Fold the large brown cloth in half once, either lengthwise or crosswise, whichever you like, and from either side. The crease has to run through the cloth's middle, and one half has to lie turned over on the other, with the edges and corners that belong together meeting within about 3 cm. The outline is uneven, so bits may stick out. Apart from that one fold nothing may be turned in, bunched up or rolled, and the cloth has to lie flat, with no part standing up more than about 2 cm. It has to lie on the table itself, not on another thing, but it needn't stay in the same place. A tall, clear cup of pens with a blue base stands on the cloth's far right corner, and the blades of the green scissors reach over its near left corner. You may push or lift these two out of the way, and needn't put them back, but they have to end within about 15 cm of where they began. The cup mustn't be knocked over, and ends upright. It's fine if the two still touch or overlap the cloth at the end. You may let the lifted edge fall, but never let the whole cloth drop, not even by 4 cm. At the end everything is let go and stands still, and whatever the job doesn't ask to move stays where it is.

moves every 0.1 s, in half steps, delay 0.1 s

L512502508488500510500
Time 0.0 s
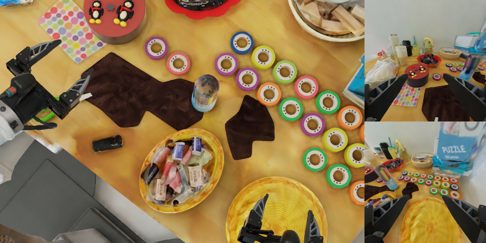C581 R547773255527557577594503465083e467762168 L446776328566528569573498432083e354748223

L525504515478500521500
L529486513478500521500
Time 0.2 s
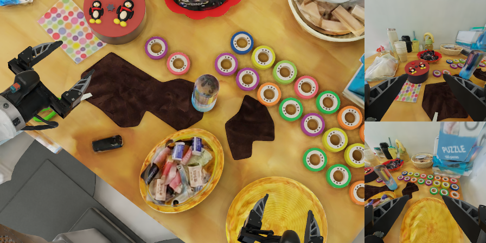C581 R547773255527557577594503465083e467762168 L447778328564538567573498432083e355750225

L524490503477500522500
L521490501477500522500
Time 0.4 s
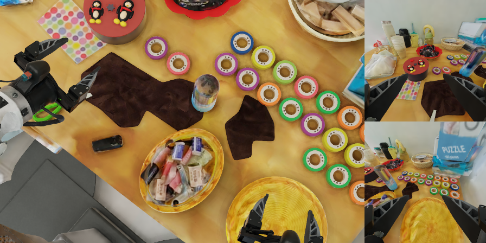C581 R547773255527557577594503465083e467762168 L449778329559550563574498432083e360755230

L520492499477500522500
L514492494477498522500
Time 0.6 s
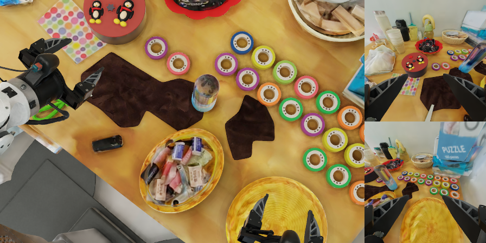C581 R547773255527557577594503465083e467762168 L451778329555559559574497433083e363759238

L504502484473500529500e448474716
L498508473468502538500e480468713
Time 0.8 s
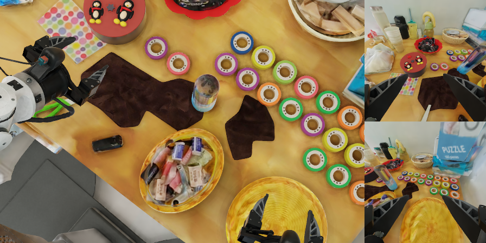C581 R547773255527557577594503465083e467762168 L453776329553564556575495434083e360760250

L490512469464502545500e512470699
L483516465461504551500e505414745
